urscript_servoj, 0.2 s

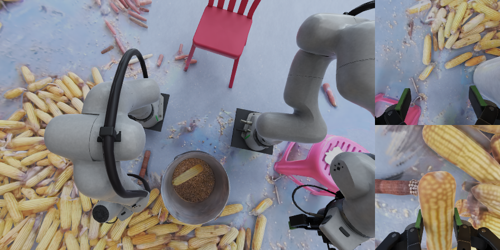R joints 25 26 -19 -141 27 159 -110, 442 -317 93, -8 1 -100, 100 6 -8, 47. L joints 4 -62 7 -161 2 127 10, 348 386 503, 45 -1 -89, 0 -100 1, 91. Camera 212 -40 1145, -20 -4 -98, -21 98 0
servoj([0.4410, 0.4500, -0.3354, -2.4629, 0.4772, 2.7738, -1.9208]) # right
rq_move(123) # right
servoj([0.0760, -1.0791, 0.1268, -2.8168, 0.0354, 2.2103, 0.1783]) # left
rq_move(0) # left

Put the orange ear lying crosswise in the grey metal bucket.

servoj([0.4400, 0.4546, -0.3320, -2.4606, 0.4794, 2.7825, -1.9230]) # right
rq_move(235) # right
